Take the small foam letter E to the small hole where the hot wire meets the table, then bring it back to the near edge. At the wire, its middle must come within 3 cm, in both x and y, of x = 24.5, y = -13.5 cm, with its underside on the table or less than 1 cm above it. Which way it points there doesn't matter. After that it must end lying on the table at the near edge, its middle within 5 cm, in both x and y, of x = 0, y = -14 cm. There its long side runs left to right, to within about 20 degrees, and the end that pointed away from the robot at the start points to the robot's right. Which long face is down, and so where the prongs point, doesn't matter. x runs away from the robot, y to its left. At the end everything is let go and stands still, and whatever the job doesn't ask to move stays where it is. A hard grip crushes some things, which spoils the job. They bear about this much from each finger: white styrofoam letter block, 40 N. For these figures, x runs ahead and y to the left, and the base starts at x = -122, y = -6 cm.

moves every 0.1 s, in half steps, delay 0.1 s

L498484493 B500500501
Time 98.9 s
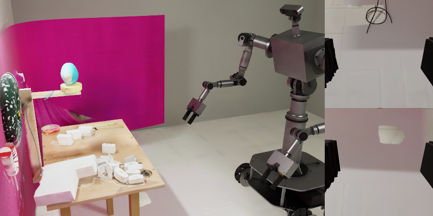C520 R545726805445580476462502592072e651664855 L636736619444580480467500594072e745663657 E500534

R498496495 L492466493
R495496496 L491440479
R497496497 L490420470500502500500e504488439
R500496496 L488410465e497486430
L487406463498504499500
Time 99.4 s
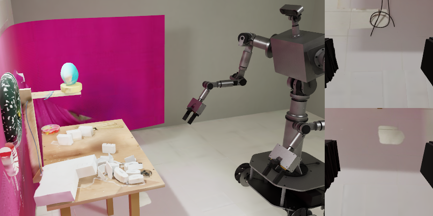C520 R545726805445580476462502592072e651664855 L635719611444581480466499594072e745661646 E500534

L487402461
L485402460500502500500
L486404458
L486402458
L488412465
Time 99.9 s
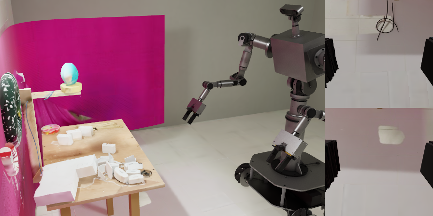C520 R545726805445580476462502592072e650664855 L634694599446582481466500594072e740657630 E500534

L487422467500502500500
L489446479
L489464489
L494484498
L494496504
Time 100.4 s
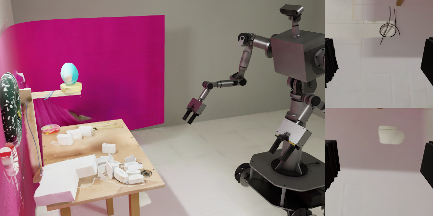C520 R545726805445580476462502592072e650664854 L633681593447582481466500594072e735653621 E500534

L495500507
L495502507
L495502507
L495502507
L497502503
hold
B505500497
B510500494
B515499492
B518499491
B519499491
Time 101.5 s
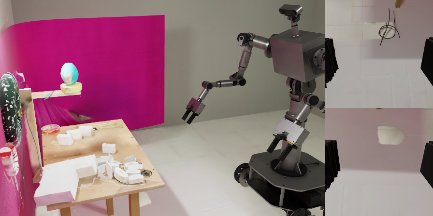C520 R543726806445580476462502593072e649664854 L630680593446582482467500594072e731653620 E500534

B519499491
B519499490
B519499490
B519498490
B519498490
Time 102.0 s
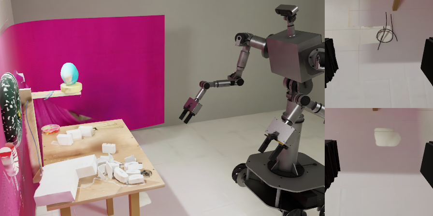C520 R538726808444580477465502593072e645664854 L619680593446582483470500595072e722653618 E500534

B519498490
B519498490
B519498491
B519498491
B519499490
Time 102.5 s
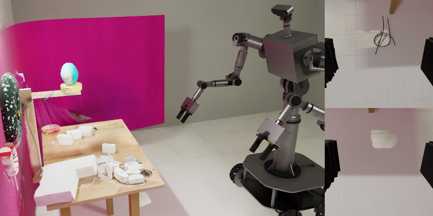C520 R532726811444580479467502594072e641664854 L608680594446582484472500596072e711653616 E500534

B519499490
B519499490
B519498490
B519498491
B519498490
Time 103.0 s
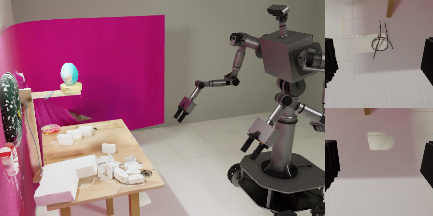C520 R527726814443580480469502595072e637664854 L597680595445582486475500597072e701653615 E500534

B518498490
B518498490
B518499490
B519499491
B519499490
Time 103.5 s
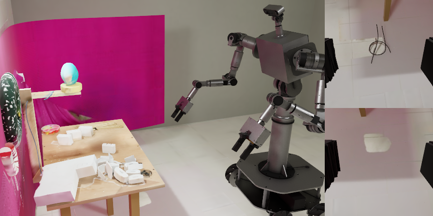C520 R522726817443580482472502596072e633664855 L587680596445582487477500597072e691653614 E500534

B519498490
B519498490
B519498490
B519498491
B519499491
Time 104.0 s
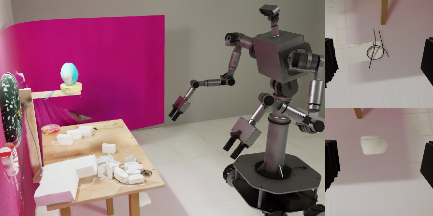C520 R517726820442580483474502597072e629664855 L577680598445582488479500598072e681653612 E500534

B519499490
B519499490
B519498490
B519498490
B519498490
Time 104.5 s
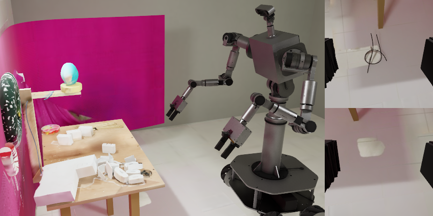C520 R513726823442580485477502597072e625664856 L567680600444582490482500598072e671653612 E500534

B519498490
B519499491
B519499491
B519499490
B519498490
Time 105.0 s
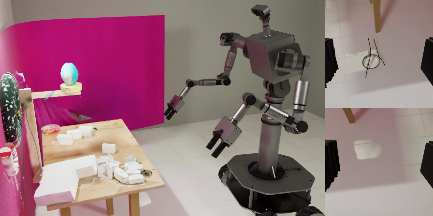C520 R508726826442580486479502598072e621664856 L557680601444582491484500599072e662653611 E500534

B519498490
B519498490
B519499491
B519499490
B519499490
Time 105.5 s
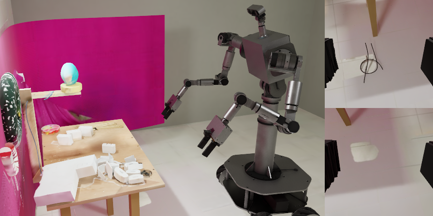C520 R504726830441580487481502598072e617664857 L547680604444582492486500599072e652653611 E500534

B519498490
B519498490
B519498491
B520499490
B520499490
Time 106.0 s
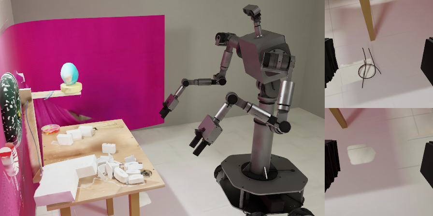C520 R499726833441580489484502599072e613664858 L537680606444582494489500599072e642653611 E500534

B520499490
B519499490
B519498491
B519498490
B519498490
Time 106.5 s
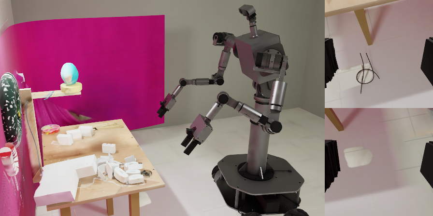C520 R495726837441580490486502599072e609664858 L527680609444582495491500600072e632653611 E500534

B519499490
B519499490
B519499491
B519499491
B519499490
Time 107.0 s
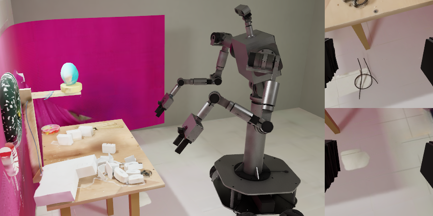C520 R490726841440580492489502599072e605664859 L516680612443582497494500600072e621653612 E500534

B519499490
B519498490
B519498490
B519498491
B519499490
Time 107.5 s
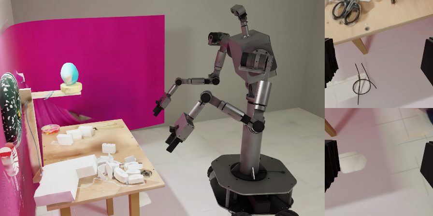C520 R486726845440580493491502600072e602664860 L507680615443582498496500600072e612653612 E500534

B519499490
B519499490
B519499490
B519499491
B519499490
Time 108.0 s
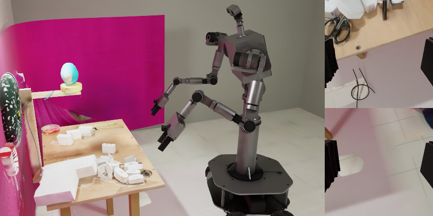C520 R481726849440580495494502600072e598664861 L496680619443582500499500600072e601653613 E500534

B519498490
B519498490
B520498490
B520499490
B520499490
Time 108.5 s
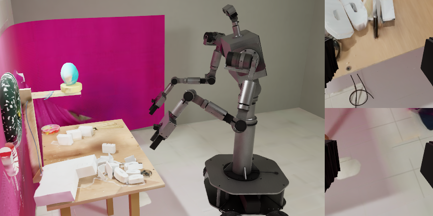C520 R478726853440580496496502600072e594664863 L487680623443582501501500600072e592653614 E500534

B519499491
B519499491
B519499491
B519499490
B519499490
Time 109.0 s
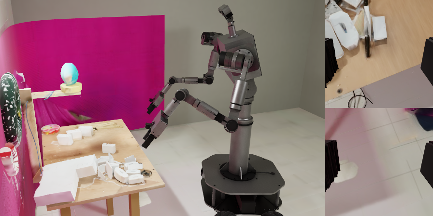C520 R474726857440580498498502600072e590664864 L478680626443582502503500600072e583653616 E500534

B519499490
B519499490
B519499490
B519498490
B519498490
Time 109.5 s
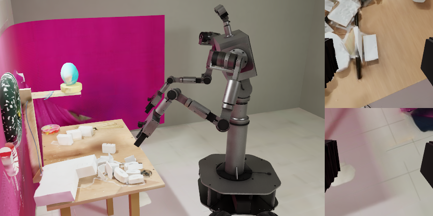C520 R470726861440580499501502600072e586664865 L467680631443582504506500600072e572653617 E500534

B519498490
B519499491
B519499491
B519499490
B519499490
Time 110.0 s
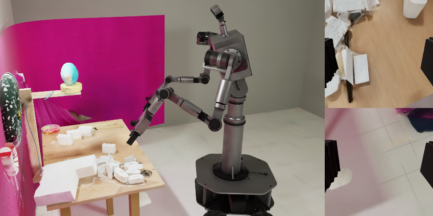C520 R466726866440580501503502600072e583664867 L458680636444582505509500600072e562653619 E500534

B520499490
B520499490
B520499490
B519499490
B519499490
